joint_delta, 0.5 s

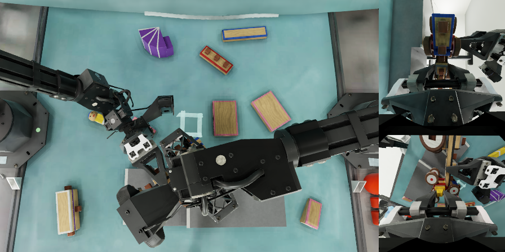R joints 16 24 -22 -1 91 -22, -118 -16 178, 2 -4 -100, 80 60 -1, 20. L joints 8 21 43 66 -77 -114, -131 57 126, -82 -57 -3, -1 -3 100, 31. Camera -131 8 668, 21 -1 -98, 0 -100 1

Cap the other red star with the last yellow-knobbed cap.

R498509505504497494480 L500500500500500500469
